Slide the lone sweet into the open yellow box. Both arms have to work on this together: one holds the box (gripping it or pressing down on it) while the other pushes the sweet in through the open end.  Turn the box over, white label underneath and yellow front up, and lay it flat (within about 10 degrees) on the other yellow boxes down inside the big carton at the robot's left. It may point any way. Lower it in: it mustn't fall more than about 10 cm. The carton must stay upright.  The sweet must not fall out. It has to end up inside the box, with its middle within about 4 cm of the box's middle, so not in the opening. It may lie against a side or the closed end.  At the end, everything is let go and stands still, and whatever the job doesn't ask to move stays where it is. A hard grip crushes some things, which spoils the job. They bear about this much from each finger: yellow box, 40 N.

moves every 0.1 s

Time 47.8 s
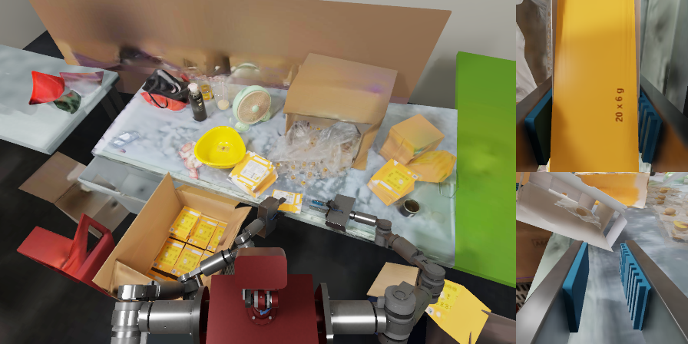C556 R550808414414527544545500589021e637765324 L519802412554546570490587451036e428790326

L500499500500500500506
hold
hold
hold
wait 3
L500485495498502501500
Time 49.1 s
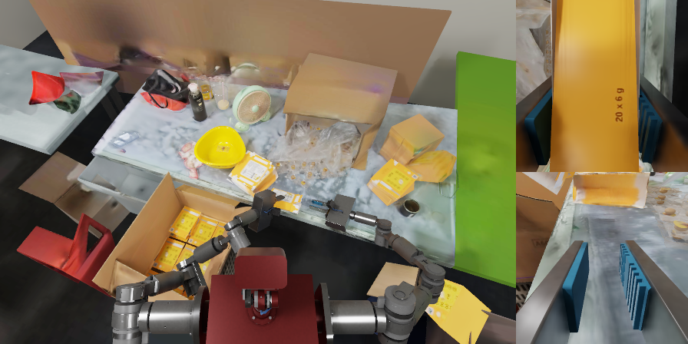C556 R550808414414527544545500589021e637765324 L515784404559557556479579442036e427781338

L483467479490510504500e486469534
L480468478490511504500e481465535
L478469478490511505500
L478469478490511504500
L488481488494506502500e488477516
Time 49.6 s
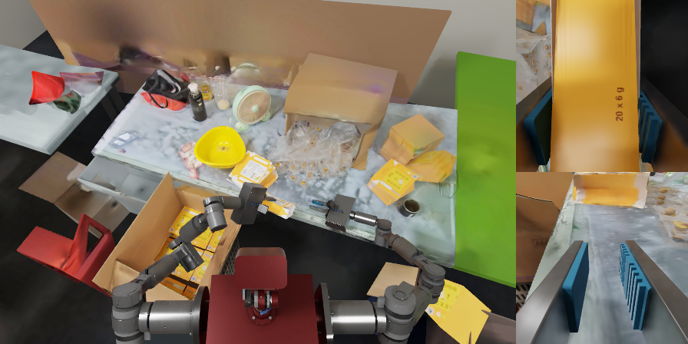C556 R550808414414527544545500589021e637765324 L505768393563570533463565434036e422766351

L497494497e490489508
hold
hold
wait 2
L494503503499500501500e497500501
L476510512497498504500e489498503
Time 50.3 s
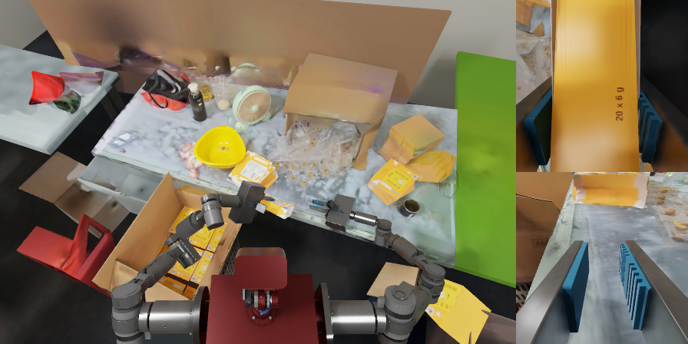C556 R550808414414527544545500589021e637765324 L503768393562572531461563433036e418763354

L452518521493496508500e479496505
L431520525490496510500e471492506
L417515522487496509500e464490506
L409507515486496507500e459487505
L408497506486498503500e457485503
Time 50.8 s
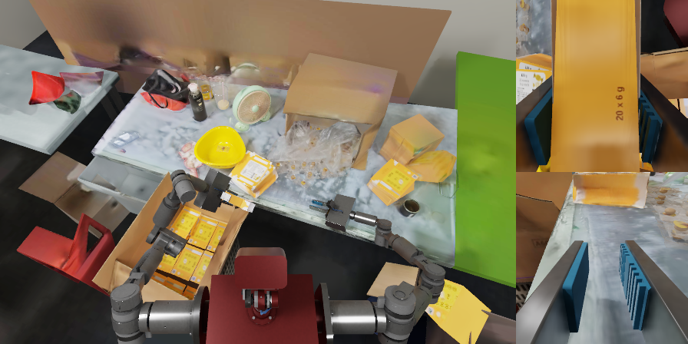C556 R550808414414527544545500589021e637765324 L462776403549586518457541419036e401758356

L412487498488501498500e457484500
L422478490491503495500e460483498
L433473486494504493500e464483496
L447472485497504492500e470485495
L462476487499503492500e478489495
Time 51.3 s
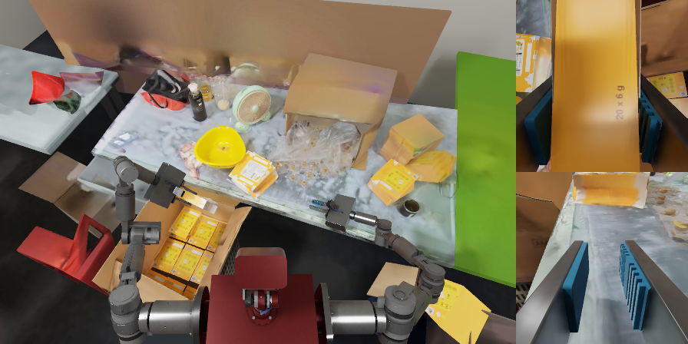C556 R550808414414527544545500589021e637765324 L427764397558582504456535417036e383751355

L478485492500502495500e487493497
L492494497e495497499
hold
hold
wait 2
L500509500498500501500e500503499
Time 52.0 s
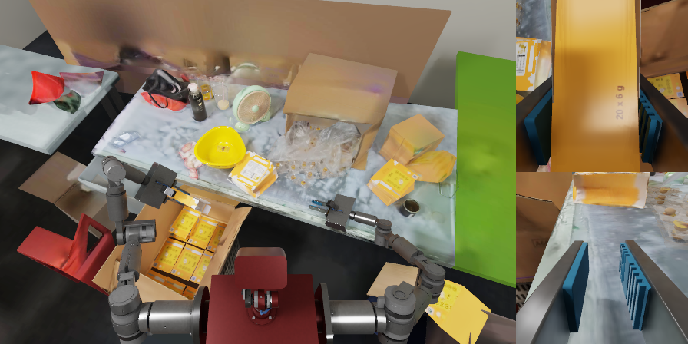C556 R550808414414527544545500589021e637765324 L423762396560580502456536418036e380750354

L499535502494501505500e502511497
L496569501489501510500e505522495
L491600492485502516500e507532491
L483624477482506521500e509538486
L473637458480511525500e511542482
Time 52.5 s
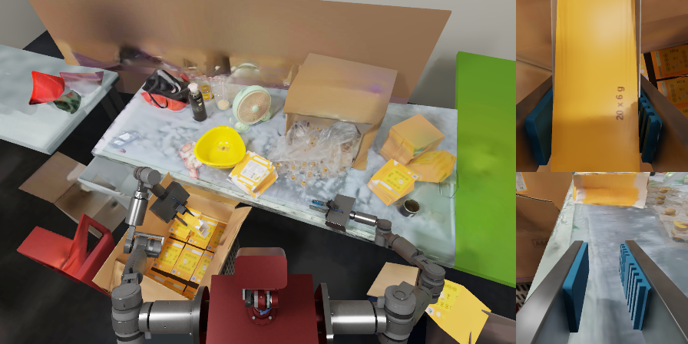C556 R550808414414527544545500589021e637765324 L417810390535591478445501417036e383764349

L461638438480516527500e512544477
L450627423480522527500e512543473
L443608416481527525500e513540471
L443584419483528522500e512535470
L449561430485527517500e510528473
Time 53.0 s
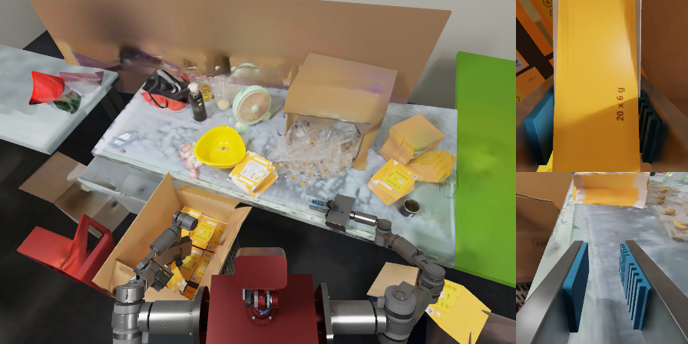C556 R550808414414527544545500589021e637765324 L392864355482583448427453450036e389783336

L461539448487522512500e508520479
L477521469492514507500e506511487
L492507489498506502500e501505494
L498501498
hold
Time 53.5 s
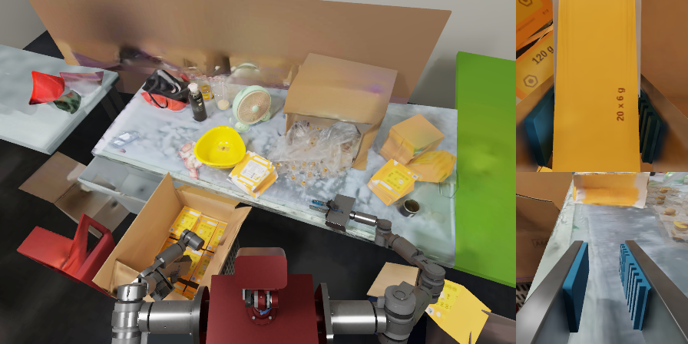C556 R550808414414527544545500589021e637765324 L382875341461574445424440473036e391789330

hold
hold
L500501500
L500502500
L500502500
L500503500
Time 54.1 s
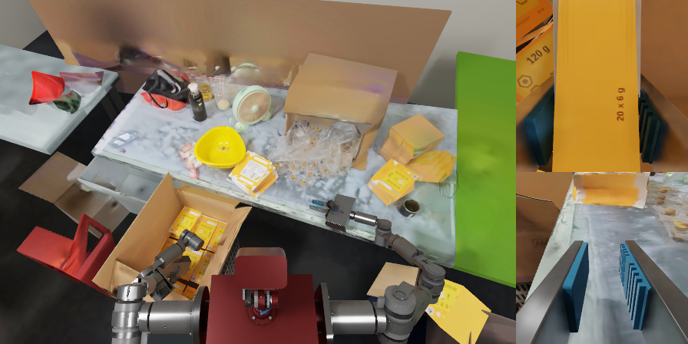C556 R550808414414527544545500589021e637765324 L381875340461573445425439473036e391789330

L500503500
L500502500
hold
L500502500
L500503500
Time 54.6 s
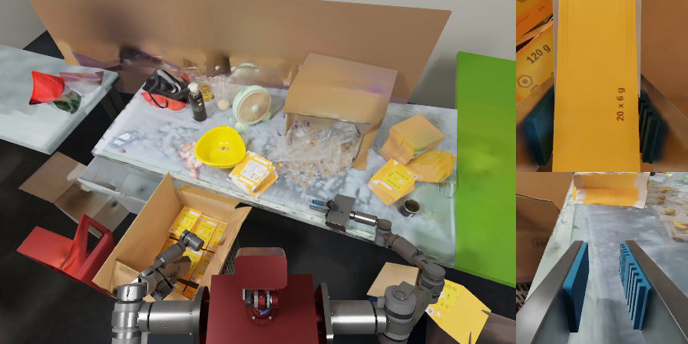C556 R550808414414527544545500589021e637765324 L381876340461573445425440473036e392789331

L500503501
L501502501
L501502500
L500503500
hold
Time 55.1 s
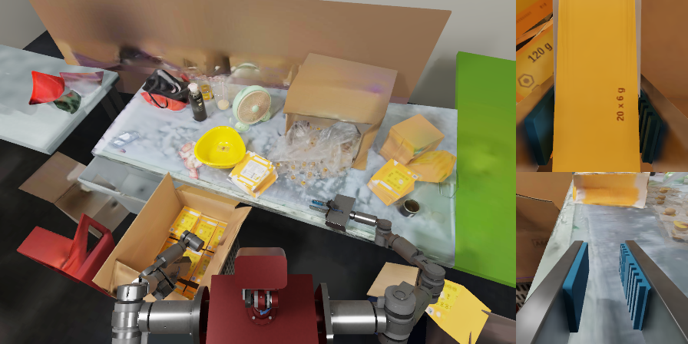C556 R550808414414527544545500589021e637765324 L381878340461573445425440473036e393789331

L500501500
L500502500
L500503500
L501503500
L501502500
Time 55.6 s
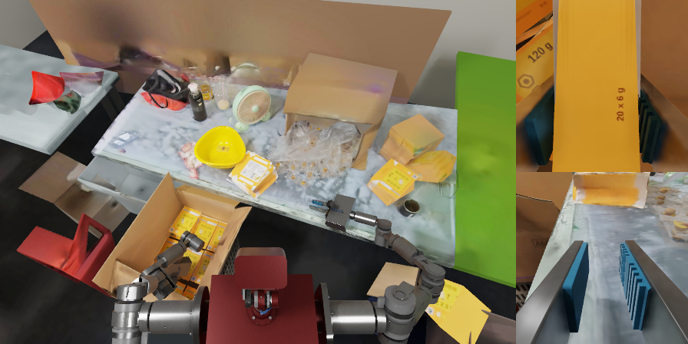C556 R550808414414527544545500589021e637765324 L381879340461573445425440473036e393789332

L500502501
hold
L500502500
L501502500
L501502500
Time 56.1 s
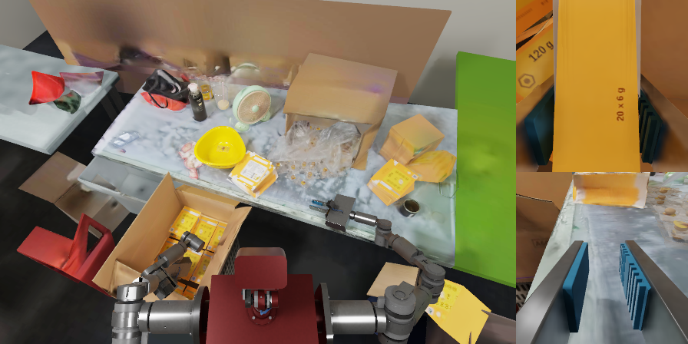C556 R550808414414527544545500589021e637765324 L381880340461573445425440473036e394788332

L500502500
L500503500
L500503500
hold
L500501501
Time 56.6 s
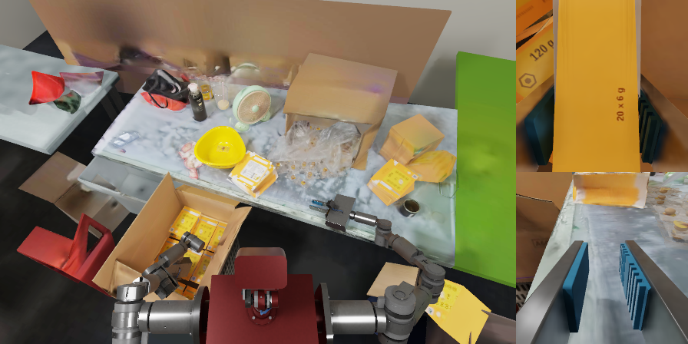C556 R550808414414527544545500589021e637765324 L381881340461573445425440473036e395788333

L500502500
L501502500
L501503500
L500503501
L500500500
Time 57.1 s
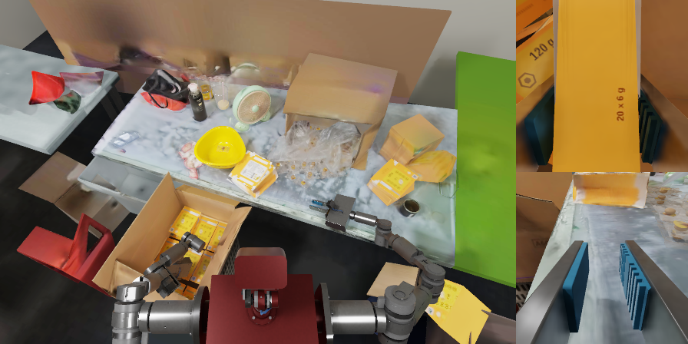C556 R550808414414527544545500589021e637765324 L381881340460573444425439473036e397788334

L500500500
hold
L501500500
L501499500
hold
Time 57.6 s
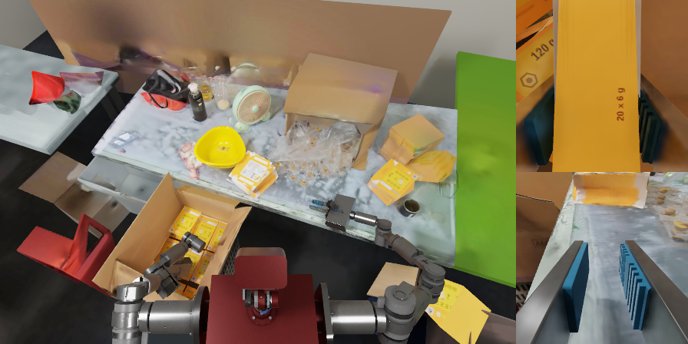C556 R550808414414527544545500589021e637765324 L381881340460573445425439473036e396788333

L500499500500500500538
L500500500499499500538
L503502501500499499518
L506502503
L508506502501500497500
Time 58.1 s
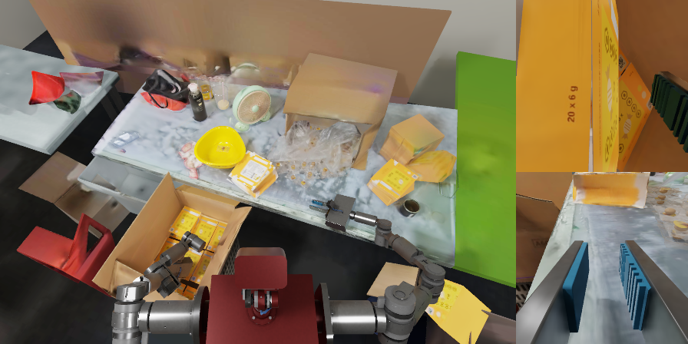C556 R550808414414527544545500589021e637765324 L382882341462574445424441473073e397787334

L510509503501500495500
L508507503501500496500
L508507503501500497500
L509509502501500497500
L510509503501499497500
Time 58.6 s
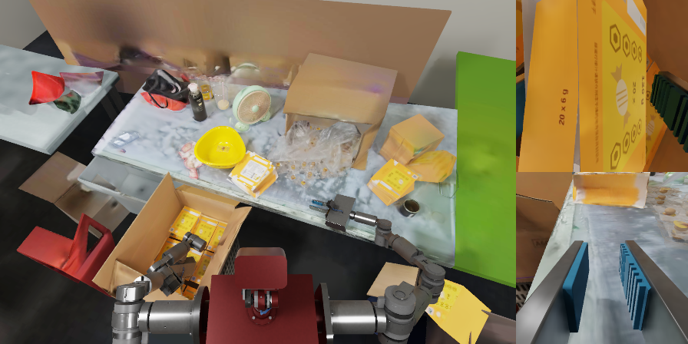C556 R550808414414527544545500589021e637765324 L387887342467578447420447472073e400787335

L510508503501499496500
L512507505501500496500
L510505503
L511500504501500498500e500501499
L513496505501500497500e490507492
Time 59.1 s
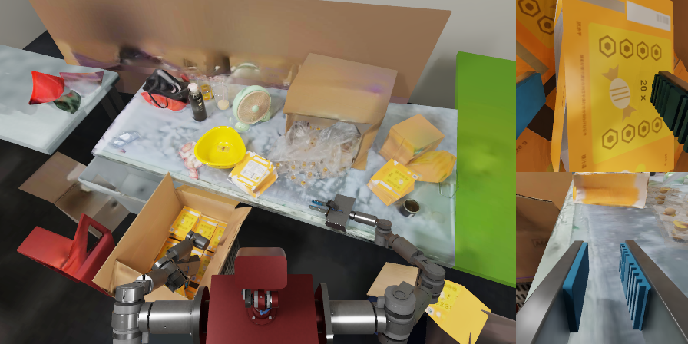C556 R550808414414527544545500589021e637765324 L394889345472581449417453471073e404785337

L511495502501500497500
L507497502
L507482501500500498500e482508488
L512464503501500496500
L509454502501500496500
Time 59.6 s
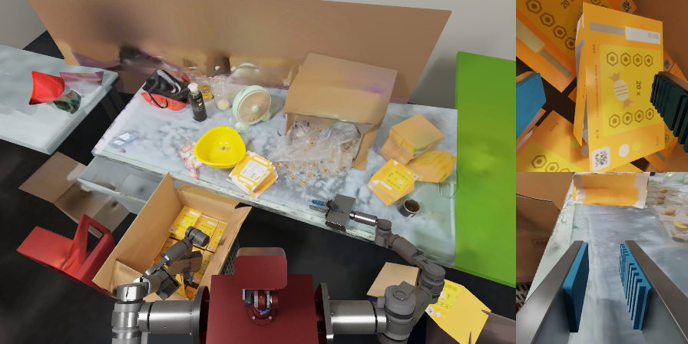C556 R550808414414527544545500589021e637765324 L400878347477584451414459470073e395789331

L507450501501499496500
L506449501501499496500
L505449501501500496500
L503471501
L501493500
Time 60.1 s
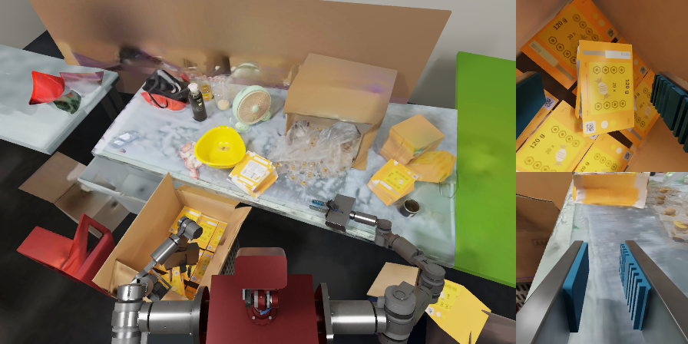C556 R550808414414527544545500589021e637765324 L402856348482586453412464469073e387789328

hold
hold
hold
hold
hold
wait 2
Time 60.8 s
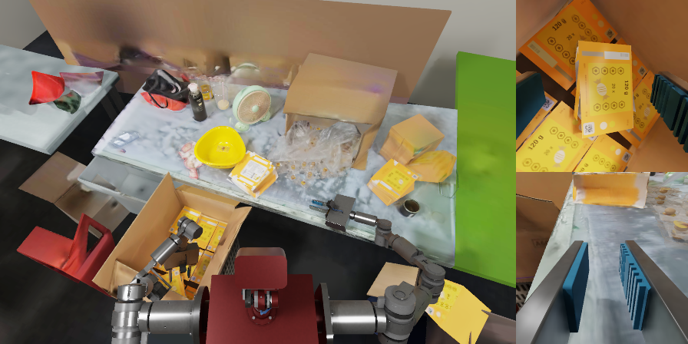C556 R550808414414527544545500589021e637765324 L402857348482586452412464469073e387789328

hold
hold
hold
hold
hold
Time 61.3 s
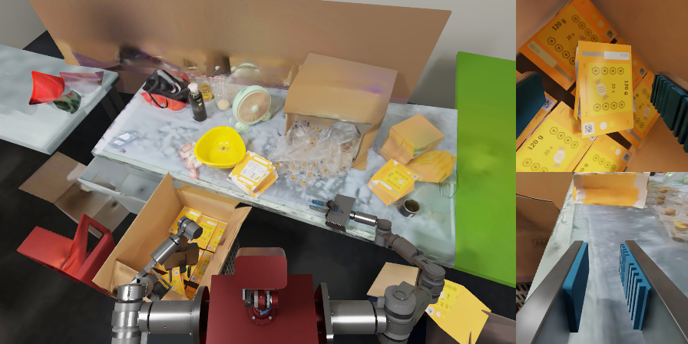C556 R550808414414527544545500589021e637765324 L402857348482586452412464469073e387789328

done
